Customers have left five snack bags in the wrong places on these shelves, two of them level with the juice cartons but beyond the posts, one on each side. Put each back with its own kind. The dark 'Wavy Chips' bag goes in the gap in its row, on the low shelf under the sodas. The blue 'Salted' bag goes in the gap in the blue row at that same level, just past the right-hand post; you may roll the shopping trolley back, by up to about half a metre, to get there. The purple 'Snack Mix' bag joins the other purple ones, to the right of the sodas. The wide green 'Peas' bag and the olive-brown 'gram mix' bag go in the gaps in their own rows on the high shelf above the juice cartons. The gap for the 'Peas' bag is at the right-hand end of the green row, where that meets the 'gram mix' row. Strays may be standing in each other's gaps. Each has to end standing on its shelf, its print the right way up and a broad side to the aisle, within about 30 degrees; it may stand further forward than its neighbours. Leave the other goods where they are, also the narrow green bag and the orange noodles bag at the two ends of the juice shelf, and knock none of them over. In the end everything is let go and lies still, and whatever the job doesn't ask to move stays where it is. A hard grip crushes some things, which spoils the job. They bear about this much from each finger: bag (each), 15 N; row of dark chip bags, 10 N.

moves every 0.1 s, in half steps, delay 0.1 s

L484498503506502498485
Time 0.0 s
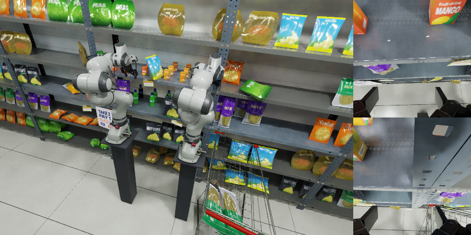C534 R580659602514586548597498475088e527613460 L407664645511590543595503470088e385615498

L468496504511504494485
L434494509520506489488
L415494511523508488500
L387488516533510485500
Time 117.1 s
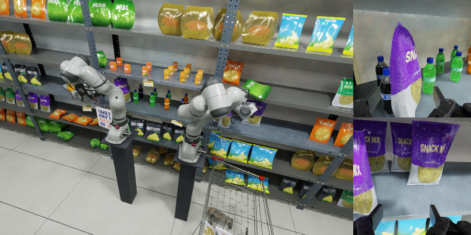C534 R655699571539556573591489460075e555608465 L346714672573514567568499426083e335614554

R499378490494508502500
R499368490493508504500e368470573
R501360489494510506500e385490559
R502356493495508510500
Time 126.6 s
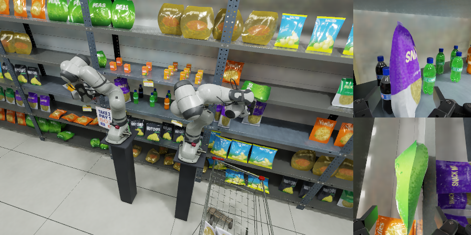C534 R650655568563501577502600497088e521614461 L346714672573514567568499426083e335614554

hold
hold
hold
hold
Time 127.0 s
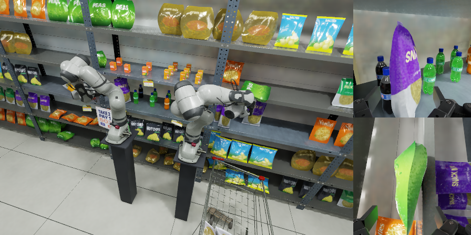C534 R650655568564501577502600497088e522614461 L346714672573514567568499426083e335614554

R511498513
R521498527
R536500545
R545500555
R546498552
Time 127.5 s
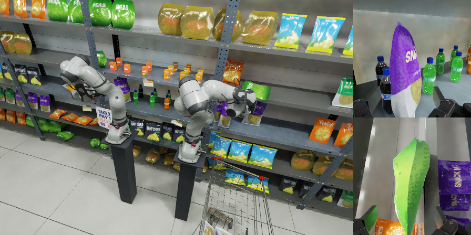C534 R655655574563501577502600497088e529608466 L346714672573514567568499426083e335614554

R542500545
R528500529
R523500524
R519500521
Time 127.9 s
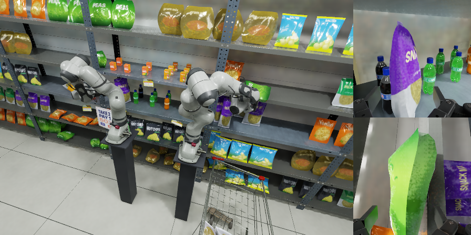C534 R662654582563501577502600497088e539599475 L346714672573514567568499426083e335614554

R520502523
R516502516
R511500509
R511500507
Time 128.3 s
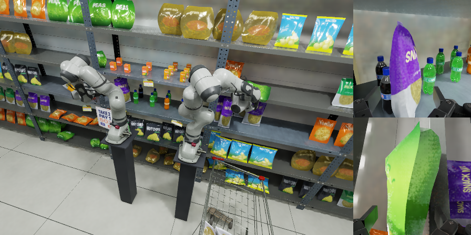C534 R665654586564501577502600497088e543597479 L346714672573514567568499426083e335614554

R510502511
R511502513
R511500513
R512500511
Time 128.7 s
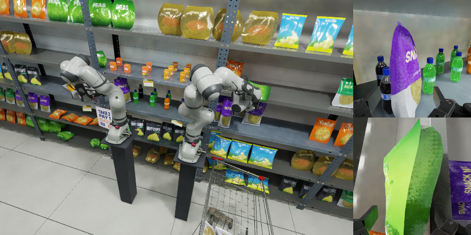C534 R666654588564501577502600497088e545595481 L346714672573514567568499426083e335614554

R508502506
R505502503
R502500499500500500475
R500500500500500500475
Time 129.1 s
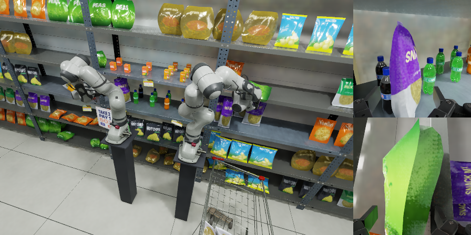C534 R668655589564501577502600497087e546595483 L346714672573514567568499426083e335614554

R500500500500500500477
R500500500500500500488
hold
hold
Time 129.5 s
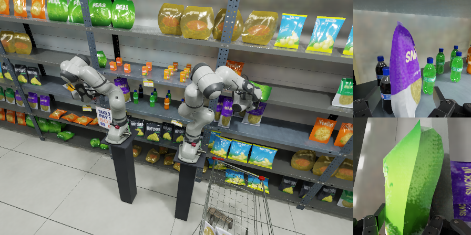C534 R668655589564501577502600497064e546595483 L346714672573514567568499426083e335614554

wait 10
R499490496
R498480494
R497468490
R496464489
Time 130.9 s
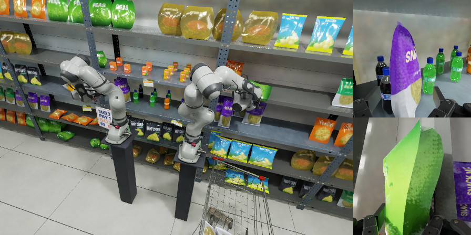C534 R668652588564501577502600497064e545595482 L346714672573514567568499426083e335614554

R498478492
R499492496
hold
hold
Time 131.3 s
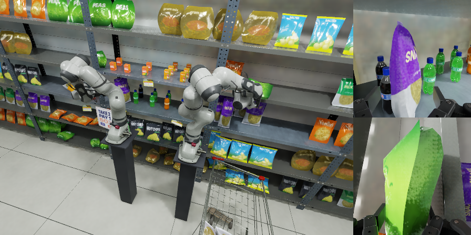C534 R667649587564501577502600497064e543597479 L346714672573514567568499426083e335614554

hold
R494498487499496504500
R487496473497492511500
R479490456495488516500
R475486449494488519500
R474488460493488517500
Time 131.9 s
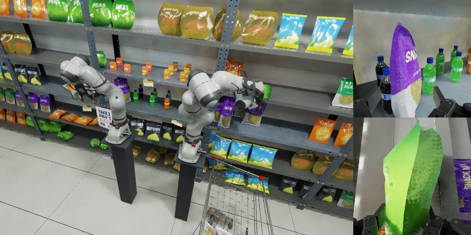C534 R665648581559508580493600494064e541602471 L346714672573514567568499426083e335614554

R475490468494488515500
R477490476494490515500
R477490474494490513500
R466480467492488515500
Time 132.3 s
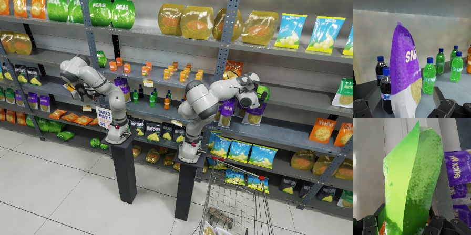C534 R660645575551517584484598490064e536611461 L346714672573514567568499426083e335614554

R457476459492486520500
R440458450488482523500
R427442450487478525500
R408422450486474528500
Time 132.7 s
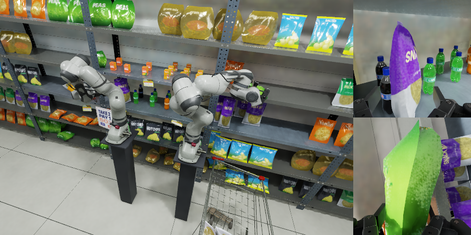C534 R650638567538529588472594481064e516608471 L346714672573514567568499426083e335614554

R396410452486474528500
R386402466485474526500
R386402474487476523500
R386402487488476523500
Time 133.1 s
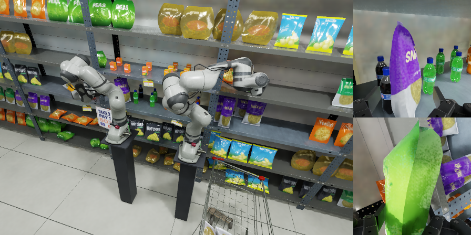C534 R628620558514544589459584465064e503611477 L346714672573514567568499426083e335614554

R384402492490476520500e500514481
R382402501491476518500e506514475
R382400505493478517500
R382404511495480516500
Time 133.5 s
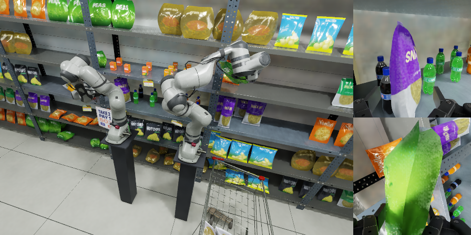C534 R603601558492551586454574452064e502613475 L346714672573514567568499426083e335614554

R379404516495480516500
R377406523497480516500
R378408525497480516500
R380412531497482516500
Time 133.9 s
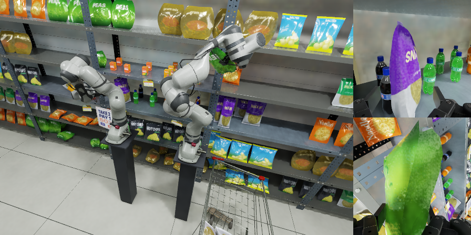C534 R578582561473552581453566442064e504612474 L346714672573514567568499426083e335614554

R376414534497482516500
R376418540499482515500
R375420543501484515500
R374424545501484515500e516492497
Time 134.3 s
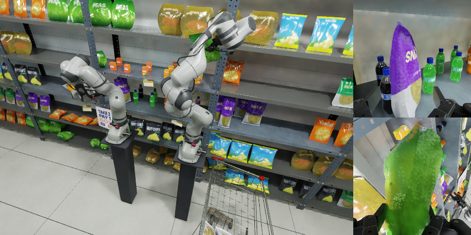C534 R552566569457551575454559434064e506611474 L346714672573514567568499426083e335614554

R373426548499484515500e518490498
R374430554499484517500
R376432557499486517500
R373438561501488516500
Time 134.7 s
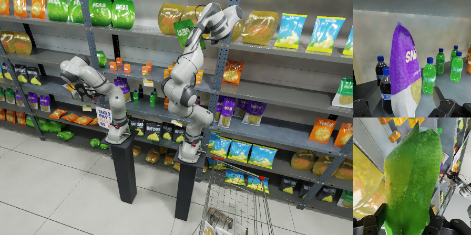C534 R525552579443546568455552427064e509609475 L346714672573514567568499426083e335614554

R371440561501488516500
R372444565501488516500
R373448569499488517500
R372452571499488517500e514478525
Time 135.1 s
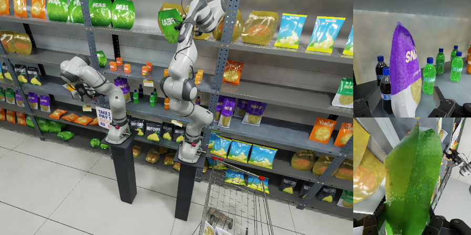C534 R499542592433540562456546423064e509605480 L346714672573514567568499426083e335614554

R372456571500488519500e515478527
R370462572500490519500
R371466576500490519500
R372472580499492517500
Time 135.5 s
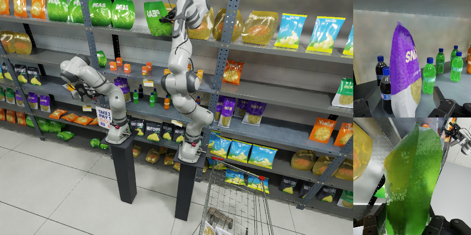C534 R472535607423532555457539418064e511601487 L346714672573514567568499426083e335614554

R376474583498492520500
R391480578499494517500
R404484573501494515500e512478561
R431492573501498508500e517478564
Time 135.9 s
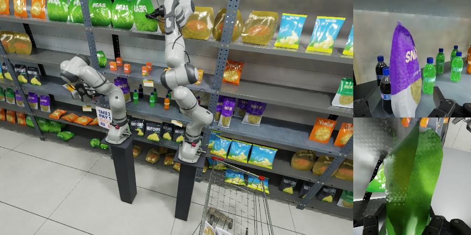C534 R448532623417523550457532415064e510597499 L346714672573514567568499426083e335614554

R448494574
R468498563
R473496547
R480496534
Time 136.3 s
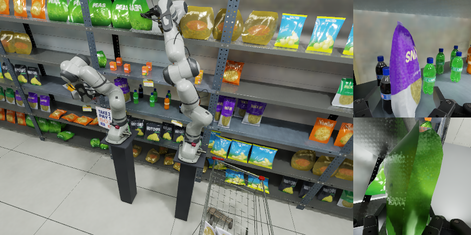C534 R438533637416521550457530415064e512594511 L346714672573514567568499426083e335614554

R483496531
R491496518
R497496505
R498494494
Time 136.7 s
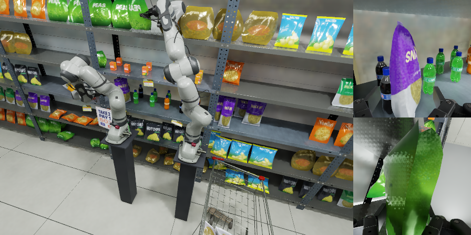C534 R436533643416521550457530415064e513593516 L346714672573514567568499426083e335614554

R497496497
R497496497
R497496499
R499498498
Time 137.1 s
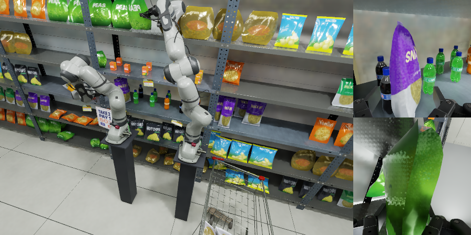C534 R436533642416521550457531415064e513593516 L346714672573514567568499426083e335614554

hold
hold
R502502512
R504506524
R504510539
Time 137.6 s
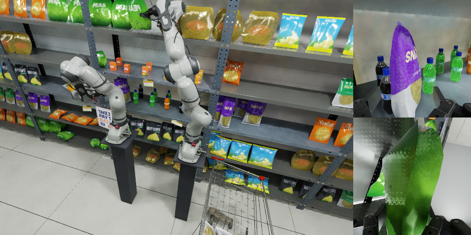C534 R436533643416521550457531415064e513593517 L346714672573514567568499426083e335614554

R506508538
R504504530
R502508520
R501510515
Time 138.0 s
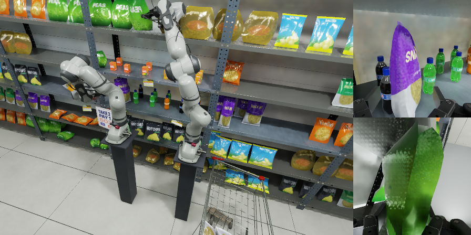C534 R437535650416521550457531415064e514592521 L346714672573514567568499426083e335614554

R502510512
R501508510
R501508508
R500510506
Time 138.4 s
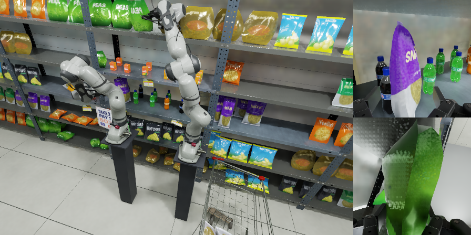C534 R437537652416521550457531415064e515592522 L346714672573514567568499426083e335614554

R499512504
R501512502
R501512502
R500506500
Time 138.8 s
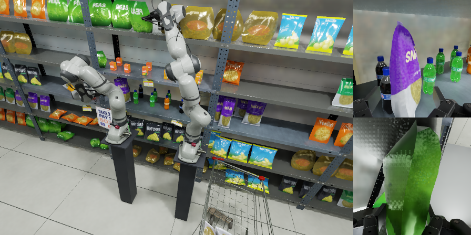C534 R437540653416521550457531415064e515592522 L346714672573514567568499426083e335614554

hold
hold
hold
R500502500500498500517
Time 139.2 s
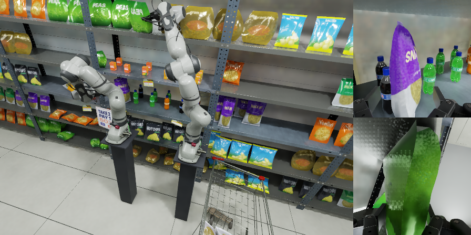C534 R437540653416521550457531415064e514592521 L346714672573514567568499426083e335614554

R500502500500498500517
R500500500500498500514
R500498500500500500505
hold
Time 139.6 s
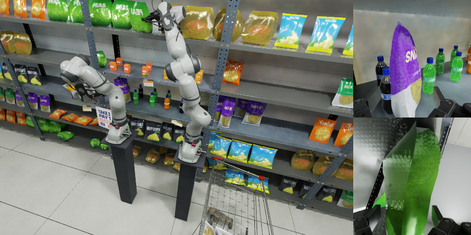C534 R437540653416521550457531415080e515592521 L346714672573514567568499426083e335614554

hold
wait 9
R518500490 L506518506499498498494
R533500479 L510534511499498498494
R558500454 L519560519499496498506
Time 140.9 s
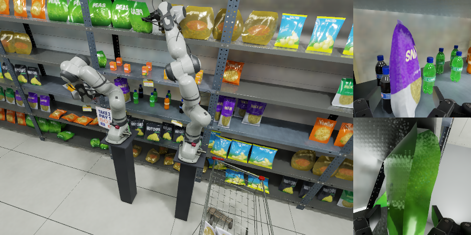C534 R439540652416521550457531415080e515592520 L347715672573514567568498426079e334616555

R572502438 L520572523499496498511
R566504424 L521576527499496498508e450574502
R548506421 L520574529499496498500e451582499
R523512415503500501508 L519570534
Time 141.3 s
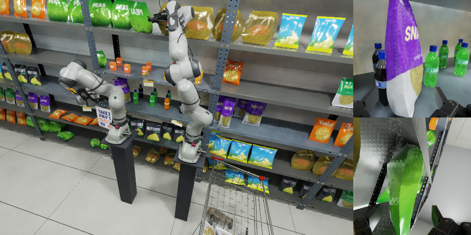C534 R452540640416521550457531415080e514594507 L352730677572514568569496428088e326627558

R514512409504500501508 L523566537
R515522424510500499507 L526562548
R521528443515502495500 L528558552e472580524
R533548458527502491500 L526540546e477574507
